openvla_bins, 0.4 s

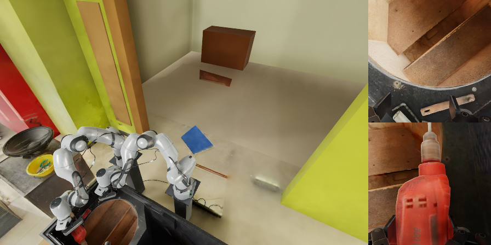R -802 819 1296, 9 85 51, -62 45 -64, 78. L -621 632 1461, -7 78 63, -93 18 -32, 90. Camera 1507, 0 -75 -66

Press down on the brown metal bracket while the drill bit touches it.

128 128 130 127 127 128 255 127 127 128 128 128 128 255
